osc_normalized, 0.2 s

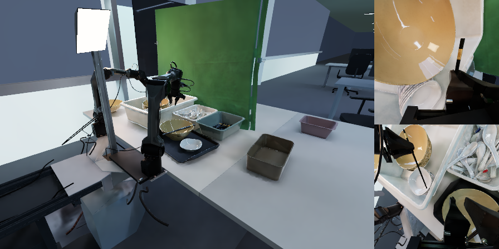R 361 -39 221, 22 40 -89, 48 -84 -26, 28. L 434 195 194, 53 -35 -77, 58 -52 63, 6. Camera -410 -908 572, 66 63 -40, 70 -72 1

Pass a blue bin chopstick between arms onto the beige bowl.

[0.000, 0.000, 0.000, 0.000, 0.000, 0.000, 0.43, -0.055, 0.171, -0.007, 0.009, 0.024, 0.108, 1.00]
